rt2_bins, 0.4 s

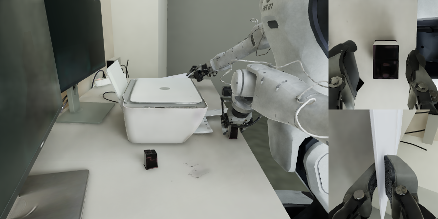R 310 -776 70, 88 -20 -43, 42 -9 90, 6. L 172 -49 35, 0 -56 -83, -100 1 0, 52. Camera 384 705 393, 5 -93 -36, -100 -6 1

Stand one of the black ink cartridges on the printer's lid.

0 124 129 106 131 141 128 255 128 126 124 127 129 130 228
